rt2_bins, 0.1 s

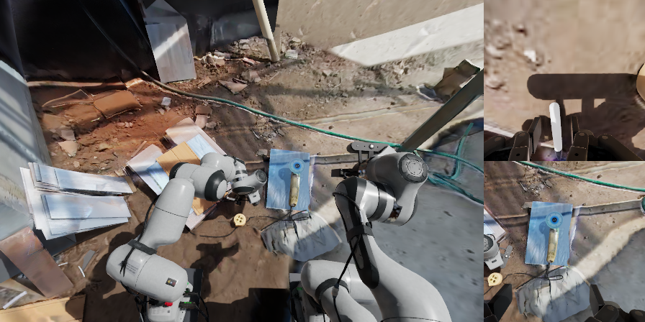R 350 -358 638, 48 1 -88, -1 -100 -1, 89. L 523 53 20, 6 35 -93, -98 22 2, 39. Camera -132 26 1418, 56 0 -83, 4 -100 2

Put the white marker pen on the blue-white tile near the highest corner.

0 128 128 128 128 128 128 0 128 128 127 129 128 128 146
